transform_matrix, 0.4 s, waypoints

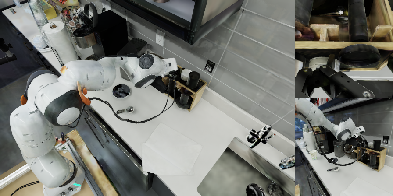R 771 25 212, 66 8 -75, -12 99 -1, 88. Camera 201 -421 956, 37 45 -81, 77 -64 0
matrix: -0.741 -0.120 0.661 0.771 -0.093 0.993 0.076 0.025 -0.665 -0.005 -0.747 0.212; gripper: 0.088

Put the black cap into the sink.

matrix: -0.737 -0.119 0.665 0.778 -0.091 0.993 0.076 0.023 -0.669 -0.004 -0.743 0.211; gripper: 0.084
